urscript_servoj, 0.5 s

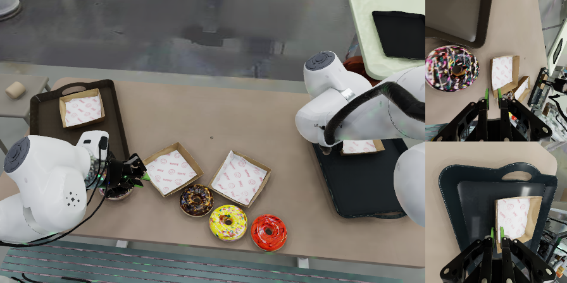R joints 31 11 -21 -125 -28 131 20, 554 -391 28, 8 -41 -91, 17 -89 41, 18. L joints -32 -32 -15 -172 -63 170 -26, 325 169 72, 36 -42 -83, 54 -63 56, 21. Camera -72 -61 804, 60 6 -80, 10 -100 0
servoj([0.5393, 0.1951, -0.3698, -2.1730, -0.4967, 2.2885, 0.3463]) # right
rq_move(199) # right
servoj([-0.5598, -0.5623, -0.2551, -3.0048, -1.1033, 2.9727, -0.4621]) # left
rq_move(189) # left

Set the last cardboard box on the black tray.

servoj([0.5393, 0.1951, -0.3706, -2.1730, -0.4967, 2.2890, 0.3456]) # right
rq_move(195) # right
servoj([-0.5474, -0.5442, -0.2889, -2.9952, -1.1780, 2.9869, -0.4146]) # left
rq_move(190) # left
